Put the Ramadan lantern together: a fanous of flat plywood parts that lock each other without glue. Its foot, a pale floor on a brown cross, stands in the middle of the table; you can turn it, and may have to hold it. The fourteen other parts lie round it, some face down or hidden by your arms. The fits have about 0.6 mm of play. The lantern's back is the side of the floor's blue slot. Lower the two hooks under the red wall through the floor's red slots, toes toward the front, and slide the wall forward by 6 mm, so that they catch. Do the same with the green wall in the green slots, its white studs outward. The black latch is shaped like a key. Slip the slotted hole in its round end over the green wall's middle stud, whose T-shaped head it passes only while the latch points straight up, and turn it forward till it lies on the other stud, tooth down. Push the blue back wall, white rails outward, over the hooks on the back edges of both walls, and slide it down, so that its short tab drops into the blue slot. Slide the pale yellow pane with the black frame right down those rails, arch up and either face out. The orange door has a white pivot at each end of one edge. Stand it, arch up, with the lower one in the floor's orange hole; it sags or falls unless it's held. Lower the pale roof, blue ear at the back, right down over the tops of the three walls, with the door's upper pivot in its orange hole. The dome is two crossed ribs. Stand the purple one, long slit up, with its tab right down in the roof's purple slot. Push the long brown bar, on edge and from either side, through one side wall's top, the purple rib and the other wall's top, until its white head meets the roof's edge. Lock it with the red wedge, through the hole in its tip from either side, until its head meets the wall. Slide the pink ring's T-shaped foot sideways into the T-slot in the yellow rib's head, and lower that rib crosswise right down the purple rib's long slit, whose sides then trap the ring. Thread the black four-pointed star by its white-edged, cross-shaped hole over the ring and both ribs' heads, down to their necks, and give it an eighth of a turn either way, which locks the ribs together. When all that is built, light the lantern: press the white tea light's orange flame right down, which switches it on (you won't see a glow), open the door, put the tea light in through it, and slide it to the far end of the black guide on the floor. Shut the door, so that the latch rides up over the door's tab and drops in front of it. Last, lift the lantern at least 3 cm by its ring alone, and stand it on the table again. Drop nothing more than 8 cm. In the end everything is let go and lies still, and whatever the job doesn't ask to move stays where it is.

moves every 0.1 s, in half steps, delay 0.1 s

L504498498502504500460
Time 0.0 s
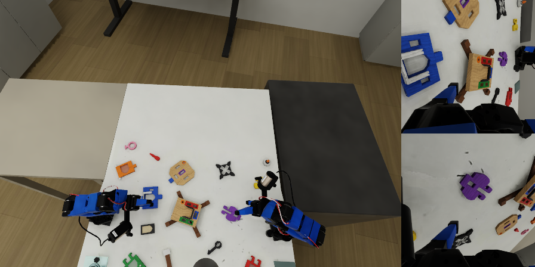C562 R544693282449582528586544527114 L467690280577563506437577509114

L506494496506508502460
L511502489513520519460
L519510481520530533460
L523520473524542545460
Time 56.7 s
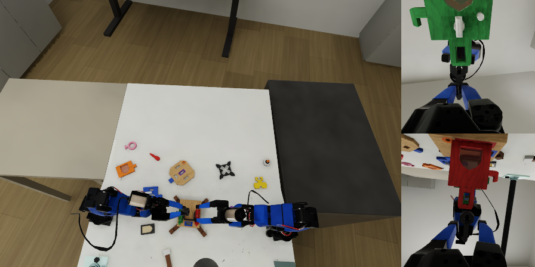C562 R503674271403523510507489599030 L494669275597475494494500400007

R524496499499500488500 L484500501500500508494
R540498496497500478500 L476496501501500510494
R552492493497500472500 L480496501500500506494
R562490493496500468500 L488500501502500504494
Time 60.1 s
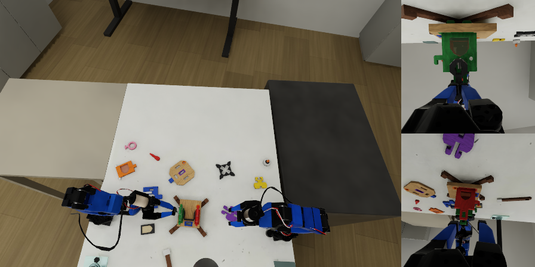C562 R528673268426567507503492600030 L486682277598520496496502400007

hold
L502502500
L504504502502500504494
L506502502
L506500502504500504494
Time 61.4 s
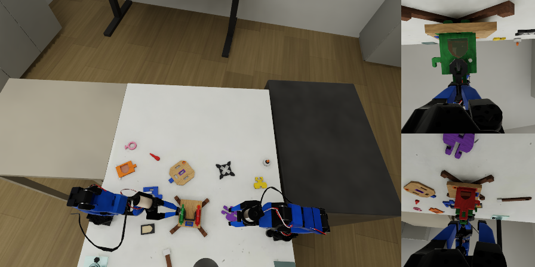C562 R528673268426567507503492600030 L489683277598520496495504400007

L496508500497500490494
L496504500495500480494
L500504498495500484494
L504500498497500486494
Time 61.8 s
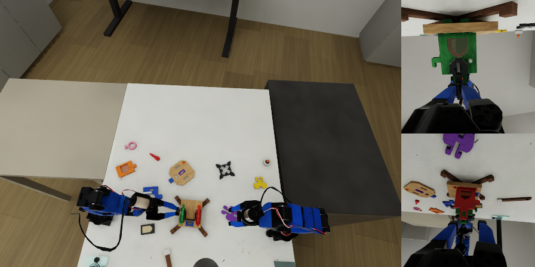C562 R528673268426567507503492600030 L489683277600509496496505400007

L506500498498500492494
L508502498496500496494
L506500498
L502500500
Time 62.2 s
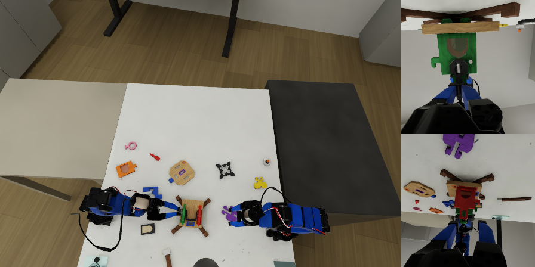C562 R528673268426567507503492600030 L490683276600503496496504400007

hold
hold
L506498500500500506494
L514496499503500512494
L508500500500500498494
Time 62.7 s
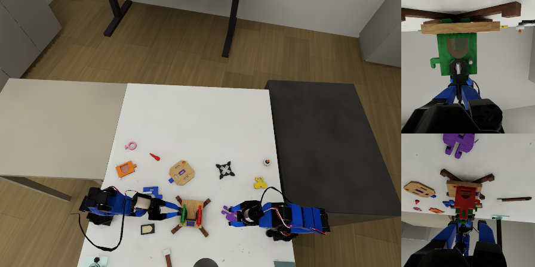C562 R528673268426567507502492600030 L491683276600506496496504400007

L498504500495500480494
L498506500500500494494
L500506498503500512494
L500502498500500508494
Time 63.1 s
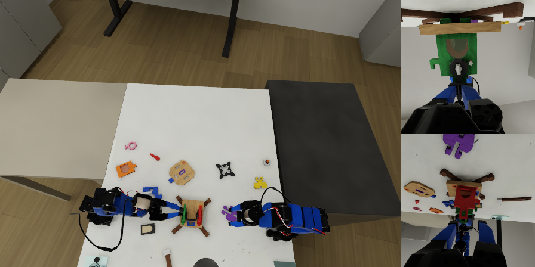C562 R528673268426567507502492600030 L491683276600502496496504400007

hold
hold
hold
L500504504492498502494
L500506508484496503494
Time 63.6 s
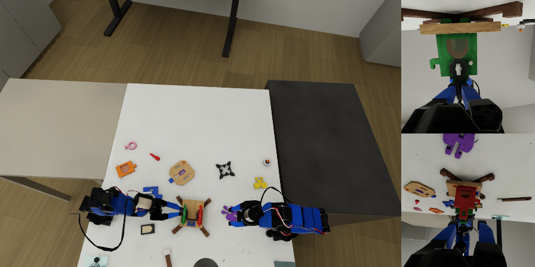C562 R528673268426567507502492600030 L492683276600504496496504400007

L500506508482496501494
L500504506482496501494
L500504506480496501494
L502502508478496499494
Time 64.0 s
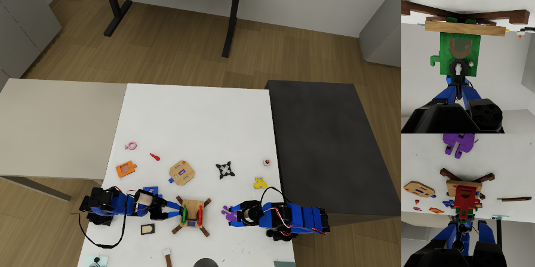C562 R528673268426567507502492600030 L491684277600504497497491400007

L502502508476496499494
L502502508476496499494
L500504508476496499494
L500504508476496499494
